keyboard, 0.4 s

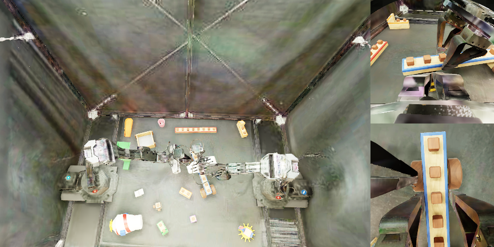R 86 1178 337, -14 90 42, 94 -1 34, 31. L 43 1181 354, 88 47 10, 11 -1 -99, 0. Camera 1244, 1 90 44, 100 -2 0

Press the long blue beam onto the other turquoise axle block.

R> d2 r2 s1 x31
